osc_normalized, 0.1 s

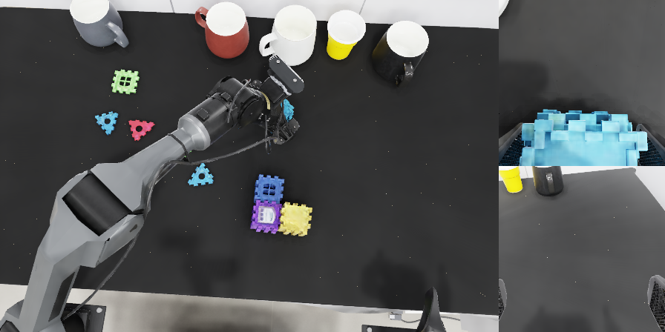R 97 -330 201, 89 -12 -44, -15 -99 -2, 100. L 444 -60 15, 32 -35 -88, -74 -68 0, 77. Camera 98 -28 798, 28 2 -96, 8 -100 0

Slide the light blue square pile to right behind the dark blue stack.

[0.028, 0.000, 0.022, 0.003, 0.035, 0.000, -1.00, -0.017, 0.021, 0.074, 0.001, -0.005, 0.001, -0.63]
